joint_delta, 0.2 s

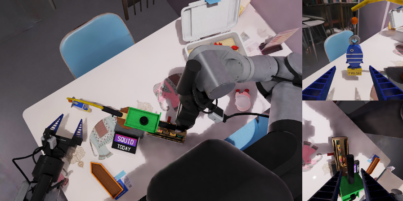R joints -42 -57 21 -135 -95 103 125, 208 -127 244, -23 26 -94, -61 71 35, 44. L joints -32 65 -65 -80 33 -36 64, 459 184 142, 65 -74 -18, -75 -66 0, 75. Camera 174 7 1014, 20 -13 -97, -55 -83 0

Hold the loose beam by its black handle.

R499497499502499500499501
